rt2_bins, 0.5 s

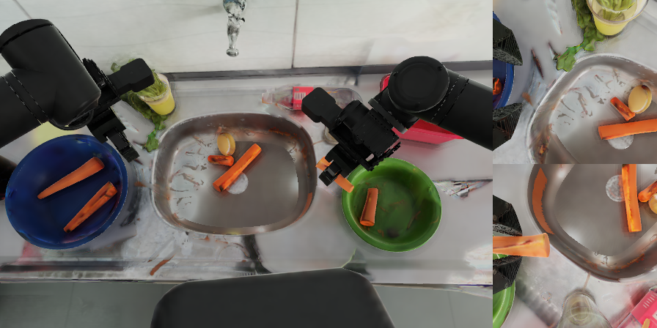R 374 -177 209, 5 4 -100, 62 -79 0, 25. L 456 291 242, -2 0 -100, -83 -55 2, 49. Camera 134 -6 958, 34 3 -94, -5 -100 -5

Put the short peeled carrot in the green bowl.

0 112 82 137 121 125 69 255 133 88 118 128 122 135 122
